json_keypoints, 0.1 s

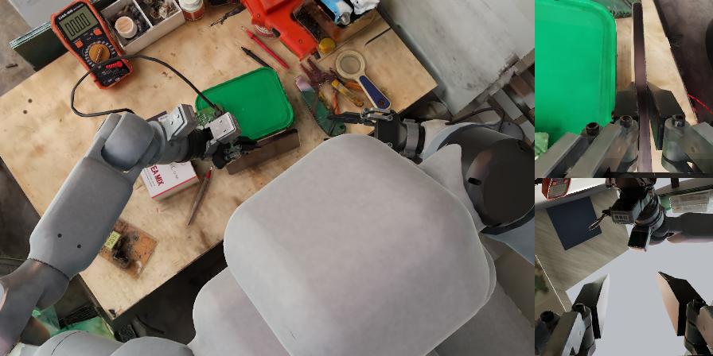R 191 -190 238, 68 73 9, -73 65 22, 41. L 272 -84 85, -35 -64 -69, -94 25 24, 9. Camera 52 57 1368, 12 -9 -99, -61 -79 0
{"right": {"points": [109.3, -277.1, 227.8, 213.1, -209.8, 231.9, 168.5, -169.8, 245.1]}, "left": {"points": [314.0, -7.7, 167.8, 259.0, -80.8, 88.8, 285.9, -88.0, 81.9]}}

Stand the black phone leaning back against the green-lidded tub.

{"right": {"points": [109.4, -277.0, 227.7, 213.6, -210.0, 231.8, 168.4, -169.4, 245.1]}, "left": {"points": [314.8, -7.7, 160.6, 264.0, -81.9, 80.4, 282.8, -86.8, 75.6]}}
